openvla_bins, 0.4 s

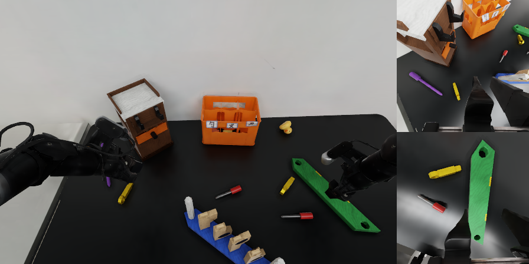R 394 156 592, -5 54 84, 86 -40 31, 68. L -163 79 528, 41 19 89, 79 42 -45, 28. Camera 628, -4 -65 -76

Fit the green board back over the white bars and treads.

128 128 128 128 128 128 174 131 134 103 144 158 170 73
